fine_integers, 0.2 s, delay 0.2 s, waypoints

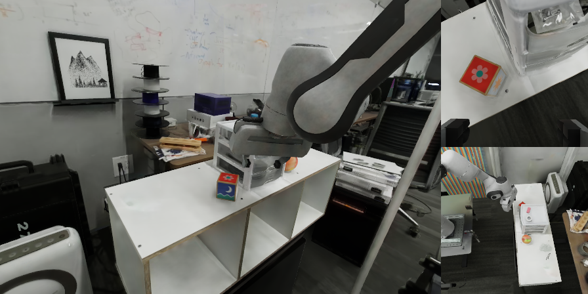R 575 122 434, 24 -3 -97, -43 -90 -8, 76. Camera 268 534 668, 71 -61 -37, -63 -78 7
57473,12216,43394,-30112,6949,-3747,7612

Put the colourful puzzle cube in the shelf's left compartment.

60469,17510,42394,-30013,11820,-6529,7800
